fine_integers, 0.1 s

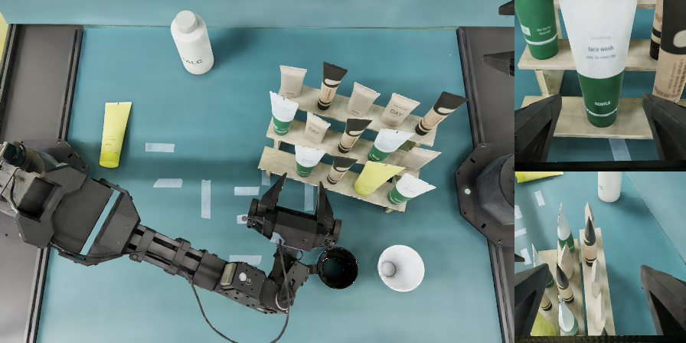R 90 -254 404, 33 80 -50, 92 -39 0, 62. L -6 -59 110, 94 -23 -24, -23 -97 -1, 57. Camera -173 -2 778, 27 3 -96, 2 -100 -3
8992,-25420,40387,-19419,-12864,-11123,6240,-616,-5910,10963,23493,-2859,18466,5696

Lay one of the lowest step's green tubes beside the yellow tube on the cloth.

8991,-25420,40381,-19426,-12880,-11108,6240,-497,-5897,10911,23476,-2828,18459,5594
